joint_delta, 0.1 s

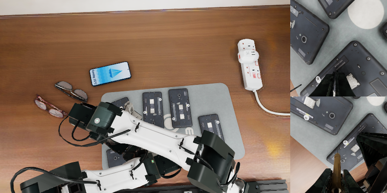R joints 63 119 103 -75 0 103, 173 108 113, 0 -1 -100, -62 -78 1, 10. L joints -73 94 43 -40 -30 -30, 156 50 24, 48 17 -86, -55 -71 -44, 0. Camera 35 20 886, 34 0 -94, -3 -100 -1

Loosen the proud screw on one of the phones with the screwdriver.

R508501487505497494490 L500503501500507500500
